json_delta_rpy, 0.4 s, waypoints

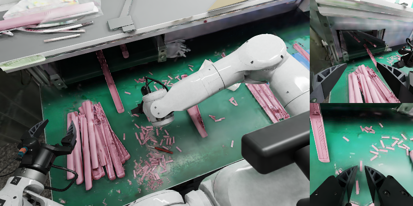R 412 108 35, 50 2 -87, 3 -100 -1, 19. L 360 409 215, 88 -39 -29, -40 -92 2, 90. Camera 49 200 796, 43 -15 -89, -33 -94 0

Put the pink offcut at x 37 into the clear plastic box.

{"right": {"position": {"x": 11.8, "y": 1.8, "z": -26.1}, "rotation": {"roll": 0.0, "pitch": -0.1, "yaw": 0.0}}}
